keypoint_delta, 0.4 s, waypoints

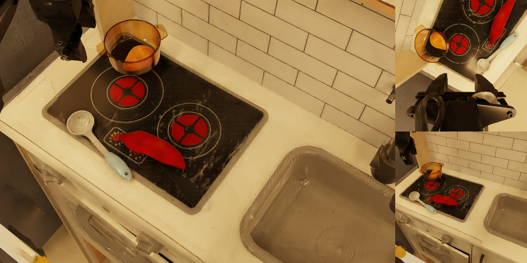R -144 472 419, -3 99 15, -11 14 -98, 41. Camera 689, 0 86 52, 100 0 0

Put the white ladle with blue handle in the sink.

R504560462524509455492496502
